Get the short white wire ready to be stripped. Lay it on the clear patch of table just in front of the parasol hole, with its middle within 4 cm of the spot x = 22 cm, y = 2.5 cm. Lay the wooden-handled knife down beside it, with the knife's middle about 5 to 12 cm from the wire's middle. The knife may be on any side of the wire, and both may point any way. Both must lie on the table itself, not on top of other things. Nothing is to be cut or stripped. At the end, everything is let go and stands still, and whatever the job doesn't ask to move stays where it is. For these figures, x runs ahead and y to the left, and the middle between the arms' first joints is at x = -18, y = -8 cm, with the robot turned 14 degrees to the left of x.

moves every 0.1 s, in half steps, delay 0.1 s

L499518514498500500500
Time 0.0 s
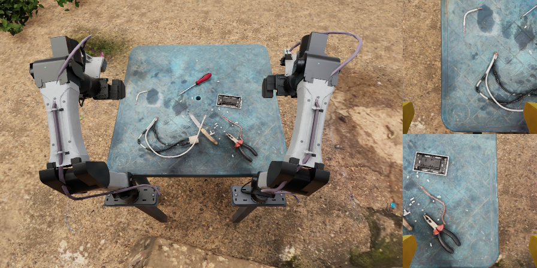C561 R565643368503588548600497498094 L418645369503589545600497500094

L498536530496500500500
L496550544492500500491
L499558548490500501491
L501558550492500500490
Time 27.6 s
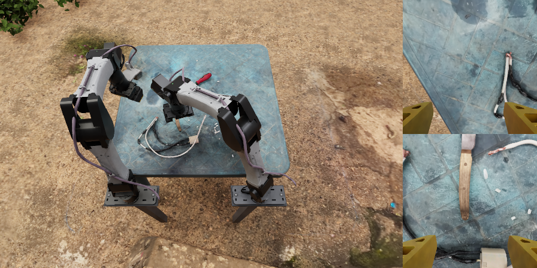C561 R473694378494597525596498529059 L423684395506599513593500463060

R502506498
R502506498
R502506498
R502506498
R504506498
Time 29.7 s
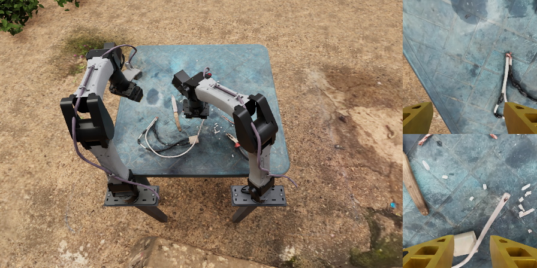C561 R494694377500599517600501492026 L423684395506599513593500463060

R584502494484548503490
R580510494486550503488
R580516494486548503493
R566538492484548503500
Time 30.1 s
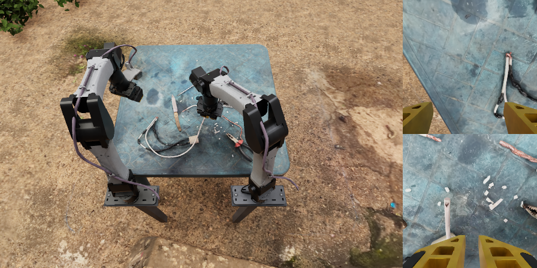C561 R507694377501600510594502467008 L423684395506599513593500463060

R550552493484546503500
R528546495488534503500
R516546497490526503500
R510548499490522501500
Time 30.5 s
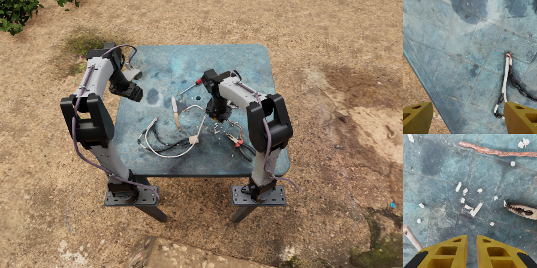C561 R515699376501600505586502448006 L423684395506599513593500463060

R510552497488520499500
R512552495488518499500
R512552495488512497500
R512546495490508497500
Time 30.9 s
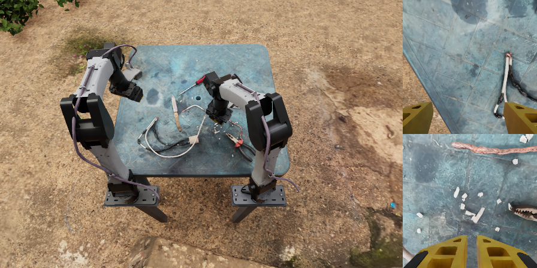C561 R515703376499600504581503442006 L423684395506599513593500463060

R510544497490506497500
R512544495490504497500
R512546495490504495500
R512542493490502495500
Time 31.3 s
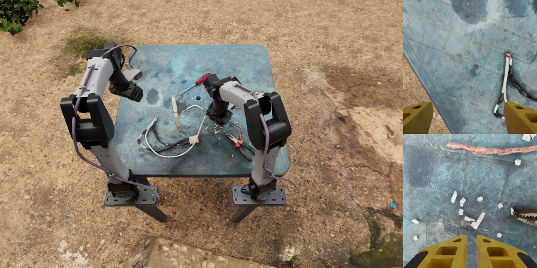C561 R515707377499600504580503440006 L423684395506599513593500463060

R512536495490502495500
R512530495492502496500
R510528497492502496500
R512526495492502496500
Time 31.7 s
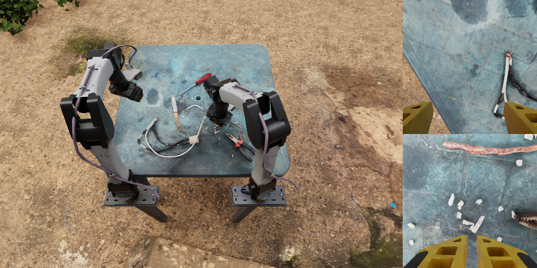C561 R515708376499600503580503440006 L423684395506599513593500463060

R510524495492502496500
R510524495492502496500
R508520496492502496500
R504512498
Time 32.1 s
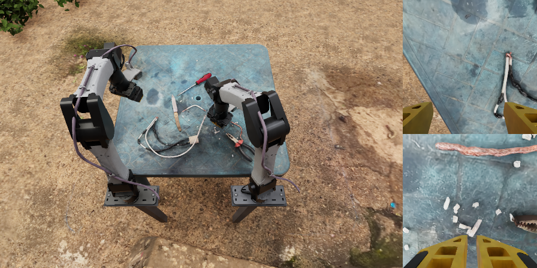C561 R516710376500600501579501439006 L423684395506599513593500463060

R502506500
hold
hold
hold
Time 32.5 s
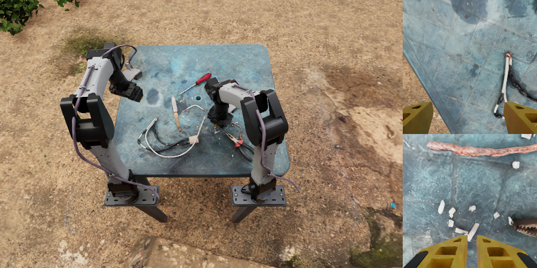C561 R517712376501600499579499439006 L423684395506599513593500463060

R502510504500500500493
R504518506502500500493
R506520504
R506522498
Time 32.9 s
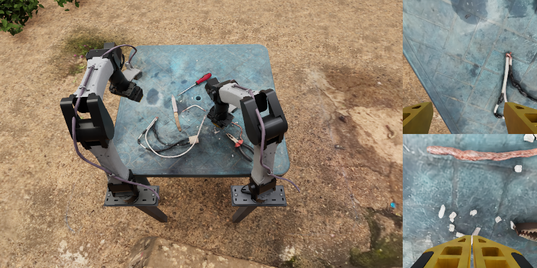C561 R517713377501600500579499438000 L423684395506599513593500463060

R506524496
R504524496
R504520496
R504520496
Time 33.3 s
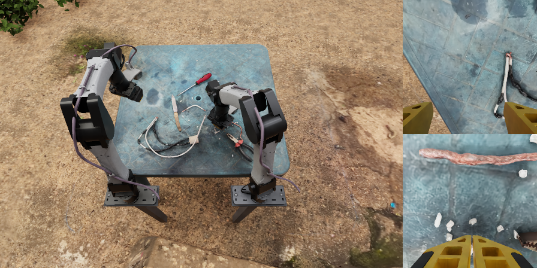C561 R517716377500600500578500438000 L423684395506599513593500463060

R502520498
R504518496
R504512496
R504506496
